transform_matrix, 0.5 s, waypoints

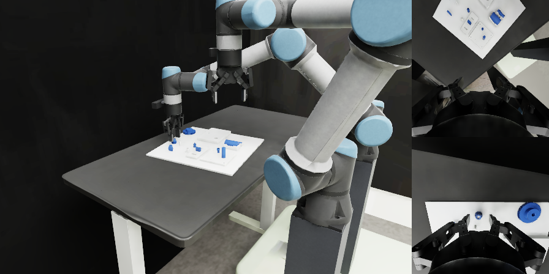R 690 115 39, -1 0 -100, 14 -99 0, 50. L 326 254 288, -4 1 -100, -67 -74 2, 85. Camera -154 1055 527, 54 -76 -37, -81 -58 0
right matrix: 0.991 0.137 -0.010 0.690 0.137 -0.991 -0.004 0.115 -0.011 0.002 -1.000 0.039; gripper: 0.050
left matrix: 0.742 -0.670 -0.042 0.326 -0.670 -0.742 0.007 0.254 -0.036 0.023 -0.999 0.288; gripper: 0.085

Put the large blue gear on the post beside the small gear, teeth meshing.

right matrix: 0.991 0.137 -0.006 0.717 0.137 -0.991 -0.002 -0.010 -0.006 0.001 -1.000 0.062
